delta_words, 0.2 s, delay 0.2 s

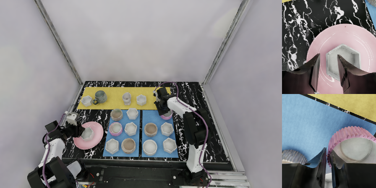R 126 821 508, -14 92 37, 94 0 34, 7. L -416 799 391, 26 54 80, 95 -1 -30, 31. Camera 885, -2 76 65, 100 2 0

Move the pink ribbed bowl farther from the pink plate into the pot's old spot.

R right 2 down 17 away 4 tipnear 1 cw 1 close 7 L open 1
